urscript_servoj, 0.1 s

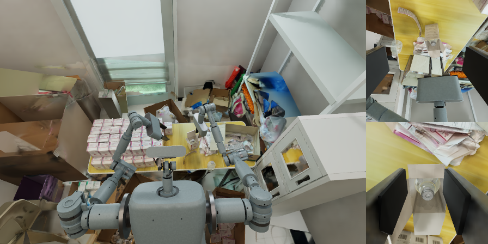R joints 3 88 72 -70 16 114 87, 596 -213 163, 0 -1 -100, -94 -35 0, 39. L joints -14 104 -61 -88 -45 113 -161, 507 29 342, 10 -52 -85, 98 19 1, 82. Camera -117 -45 1415, 55 -3 -83, -5 -100 1
servoj([0.0440, 1.5308, 1.2491, -1.2245, 0.2749, 1.9938, 1.5196]) # right
rq_move(143) # right
servoj([-0.2482, 1.8182, -1.0690, -1.5366, -0.7792, 1.9674, -2.8162]) # left
rq_move(16) # left

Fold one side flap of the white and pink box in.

servoj([0.0419, 1.5216, 1.2509, -1.2245, 0.2823, 1.9906, 1.5122]) # right
rq_move(159) # right
